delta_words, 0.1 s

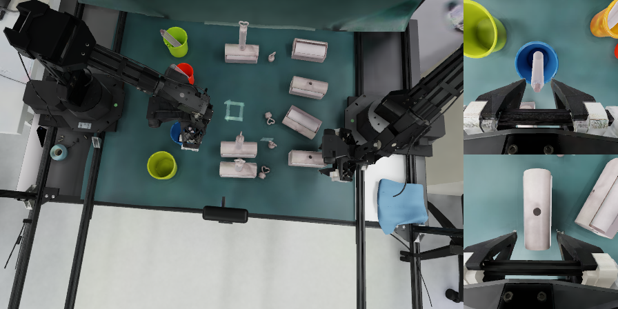R 289 855 159, -43 90 3, 7 0 100, 65. L -114 804 237, -24 97 2, 9 1 100, 40. Camera 901, 1 98 20, 100 -1 0

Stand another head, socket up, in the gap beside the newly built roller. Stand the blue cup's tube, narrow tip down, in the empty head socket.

R away 1 tipaway 0 close 39 L tipaway 0 close 40
